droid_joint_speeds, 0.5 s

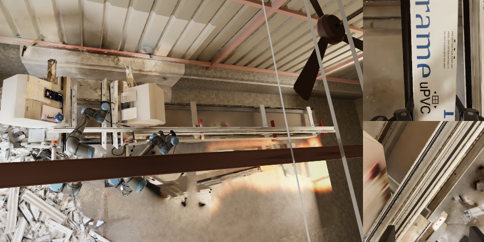R joints -135 -99 -82 -82 110 11, 384 -701 456, 32 12 -94, -77 -54 -34, 87. L joints -112 -138 -61 -68 90 -21, 700 -169 175, 8 -4 -100, -1 -100 3, 46. Camera -2 -2 2652, 22 -39 -90, -9 -92 38

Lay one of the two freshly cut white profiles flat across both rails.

[0.00, 0.00, 0.00, 0.00, 0.00, 0.00, 0.01, -0.01, -0.05, 0.00, 0.00, -0.07, -0.05, 0.95]
